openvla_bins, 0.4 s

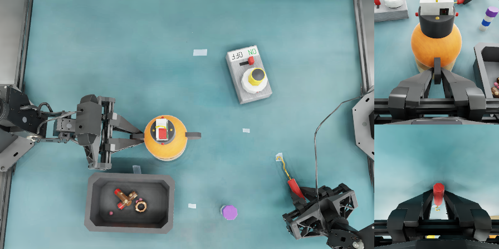R 259 162 754, -22 -23 95, -90 43 -10, 15. L -110 29 723, 87 12 48, 0 97 -24, 10. Camera 781, 2 -20 -98

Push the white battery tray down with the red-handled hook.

115 108 67 81 128 155 0 128 128 128 128 128 128 0
